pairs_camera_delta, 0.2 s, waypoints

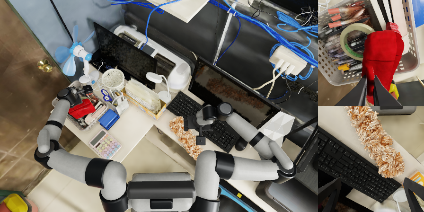R 187 112 1088, 1 41 91, -100 1 1, 89. L -451 -19 1198, -4 32 95, 49 83 -26, 9. Camera 1270, -2 -40 -91

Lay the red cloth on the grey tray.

R: grip=-1 | L: position x=-25 y=-28 z=+64 rotation rx=+2.8 ry=-1.1 rz=+0.5 grip=-9
